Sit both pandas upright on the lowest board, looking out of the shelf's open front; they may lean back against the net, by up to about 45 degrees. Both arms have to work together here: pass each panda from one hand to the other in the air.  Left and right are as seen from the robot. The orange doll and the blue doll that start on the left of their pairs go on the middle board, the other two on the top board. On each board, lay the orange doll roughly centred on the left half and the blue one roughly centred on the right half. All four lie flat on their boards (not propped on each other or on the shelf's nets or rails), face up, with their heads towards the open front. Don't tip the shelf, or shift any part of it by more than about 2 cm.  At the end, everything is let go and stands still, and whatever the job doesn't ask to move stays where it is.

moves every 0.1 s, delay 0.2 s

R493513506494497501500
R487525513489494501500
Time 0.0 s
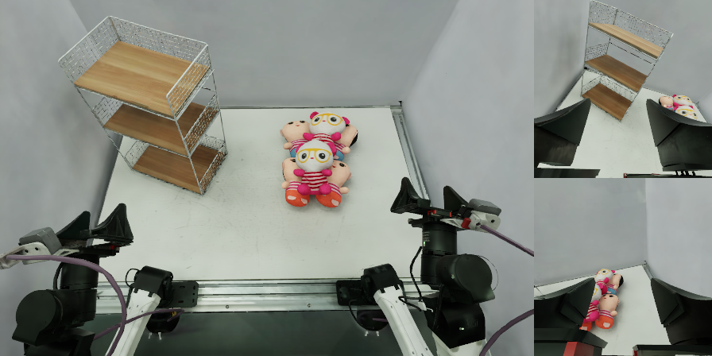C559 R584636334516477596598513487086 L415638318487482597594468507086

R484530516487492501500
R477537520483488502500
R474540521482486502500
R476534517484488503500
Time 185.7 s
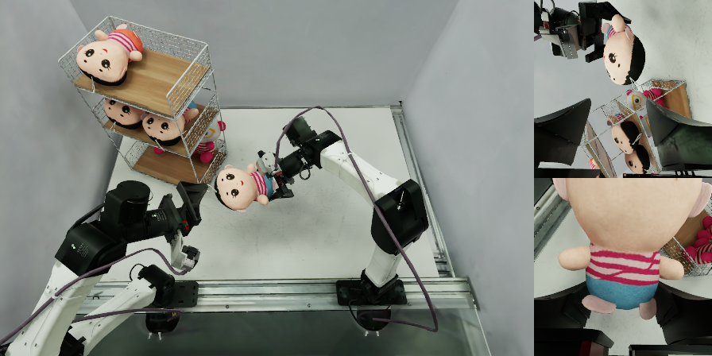C559 R494695360420552472455478587078 L461662334571555543451583475086

R493478486499494510490 L504502509498498500500
R494479486499495510490 L504502509
R494479487499495509490 L504502508498498500500
R494479487499495509490 L504502508498498500500
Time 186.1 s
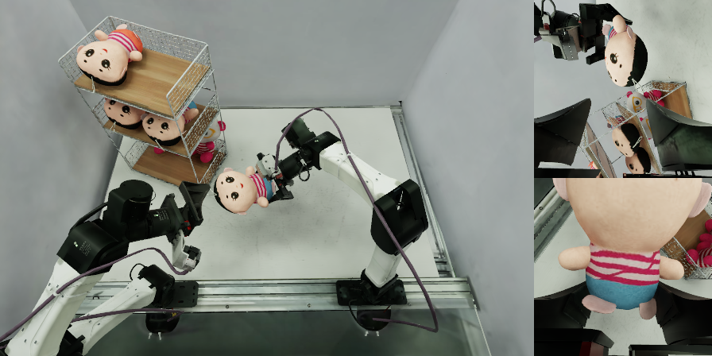C559 R494695360420552471454477586078 L461662334572555543451583474086

R493478487499495510490 L504502508498498500500
R493478487499495510490 L504503509498498500500
R493478487499495509490 L504502509498498500500
R493478488499495509490 L503502508
R493478487499495509490 L502502506
R493478487499495510490 L502502505
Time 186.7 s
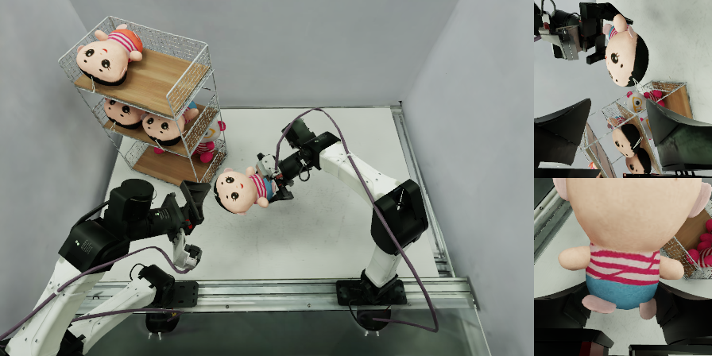C559 R494695360420552471454478586078 L461662335571556542451583474086

R493478488499495510490 L502502505
R493478488499495509490 L502502505
R493478487499495509490 L502502505
R493478488499495509490 L502502505
R493478488499495510490 L502502505
R493478488499495509490 L501502504
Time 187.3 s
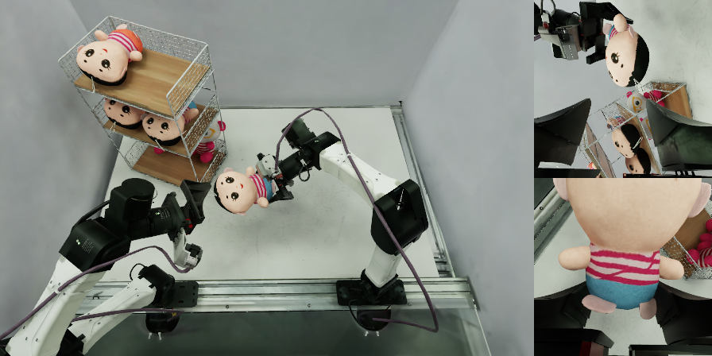C559 R494695360420552471454478586078 L462662336571555543451583474086

R493478488499495509490 L500501502
R493478488499495510490
R493478488499495509490
R493478488499495509490
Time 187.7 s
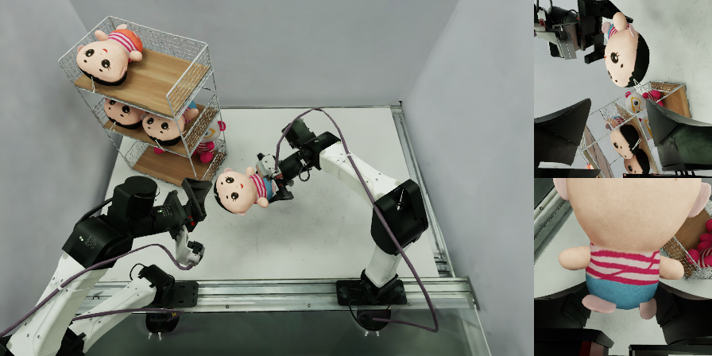C559 R494695360420552471454478586078 L462663337571556543451583472086

R493478488499495509490
R493478487499495509490
R493478488499495509490
R494479488499495509490
R495480489499496509490
R495480490500496508490
R495481490500496508490
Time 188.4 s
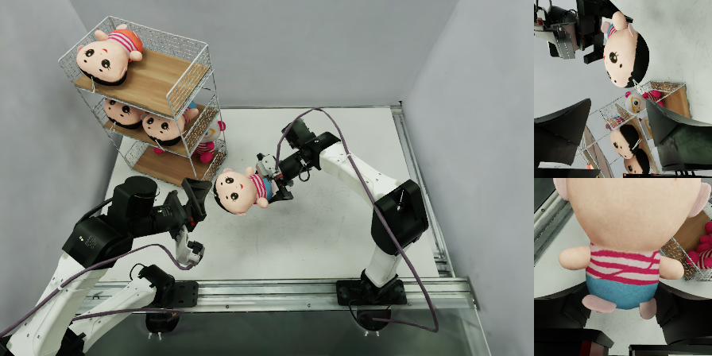C559 R494694359419551470454477586078 L462663337571556543451583472086

R495482491499496508490
R495483491499496508490
R495483491499496507490
R495484491499496507490
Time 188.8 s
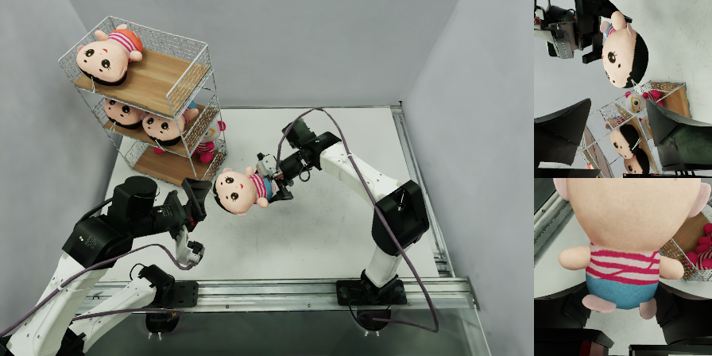C559 R494694359419551470454477585078 L462663337571556543451583472086

R495484491499496507490
R495484491499496507490
R495484491499496507490
R495484491499496507490
R495484491499497507490
R495483491499497507490
R495484492499497507490
R496486493499497506490
R496488493499497506490
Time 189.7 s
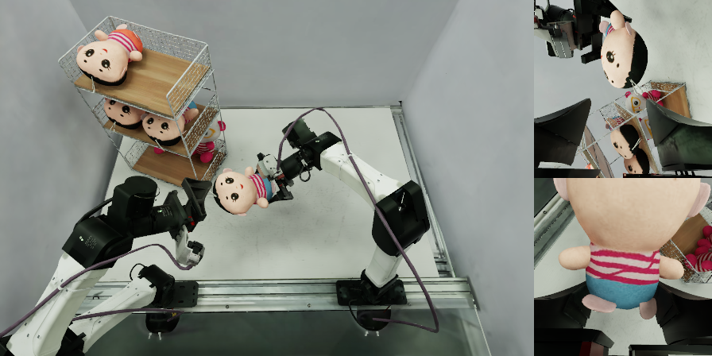C559 R493692358419549469453476585078 L462663337571556543451583472086

R496488494499497505490
R496489494499497505490
R496489494499498505490 L508511507499499498500
R496488494499498505490 L516520514498499495500
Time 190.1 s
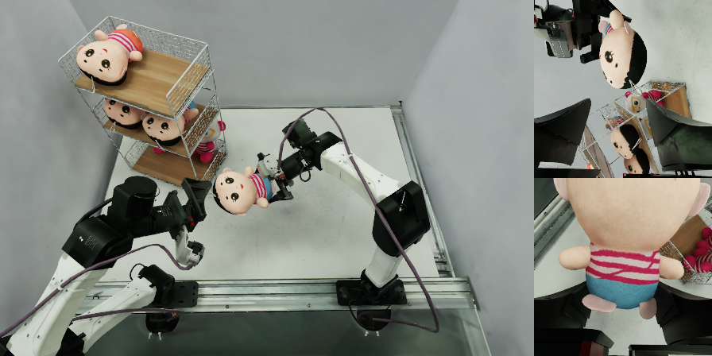C559 R493692358419549469453476585078 L462663337571556543451583472086

R496488494499498505490 L515520515498499495500
R496488494499498505490 L519514517500499495500
R496489495499498505490 L521505516502499495500
R496488494499498505490 L523507516502500496500
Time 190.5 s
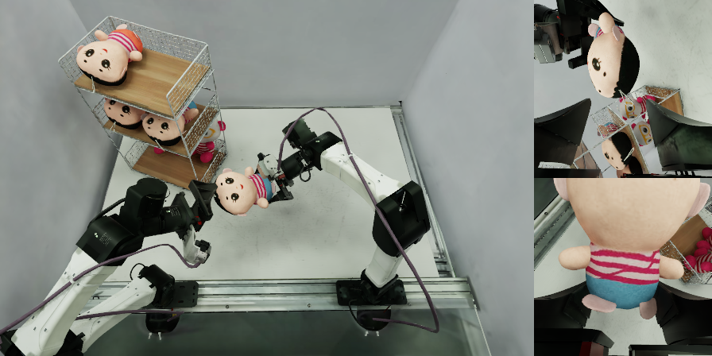C559 R493692358419549469453476585078 L465670340571557542453582468086

R496489495499498505490 L517506513502499497500
R496490496500498504490 L513503513502498498500
R496491496500498504490 L511501512502498498500
R497491496500498504490 L511502511
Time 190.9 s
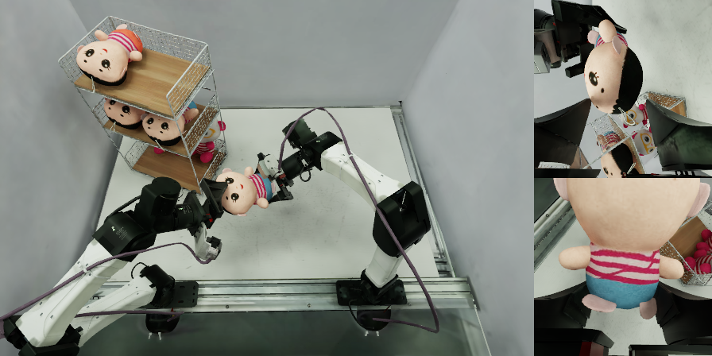C559 R493692358418548468453476585078 L470674343572556541454583468086

R497491497500499504490 L510503509
R497491497500499504490 L509504508
R497491497500499504490 L509504507
R497492497500499504490 L509503507
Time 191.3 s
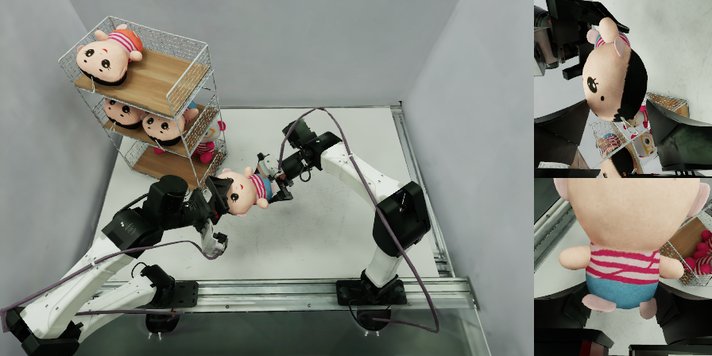C559 R493691357418548468453476585078 L473675345572555542455583468086

R497493497500499503490 L508503507
R497494497500499503490 L506503506
R498494497499499503490 L504503504
R498495497499499503490 L502502502
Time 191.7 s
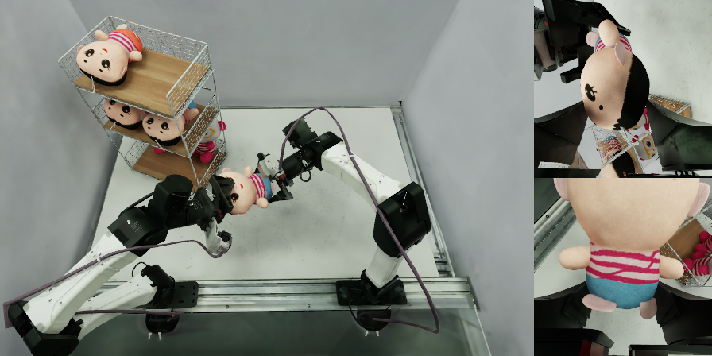C559 R493691357418547468453475585078 L475676346573554542455584469086

R498495497499499503490 L502502502
R498495498 L502502502500500500460
R498495498 L502502502500500500460
R498495498 L502502502500500500460
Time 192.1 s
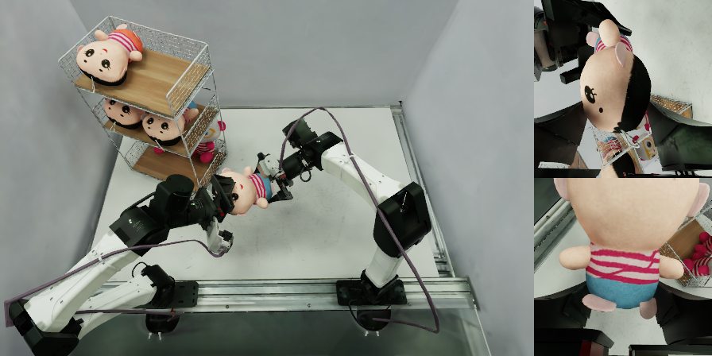C559 R493691357418547468453475585078 L475676347572554543455584469079

R498495499 L502501502500500500460
R498495499 L502501502500500500460
R498495499 L501501502500500499460
R498495499 L502501502
